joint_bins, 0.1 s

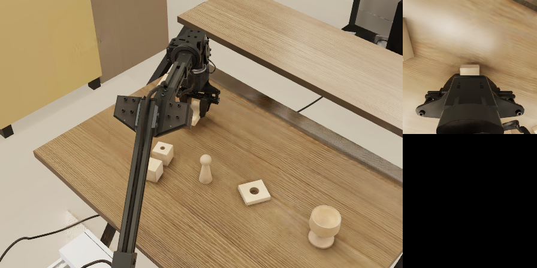R joints 32 50 -45 2 85 11, 404 247 37, -1 0 -100, 34 -94 0, 28. Camera -196 -328 722, 54 50 -67, 68 -73 0

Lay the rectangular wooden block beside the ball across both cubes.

129 120 140 128 122 129 90
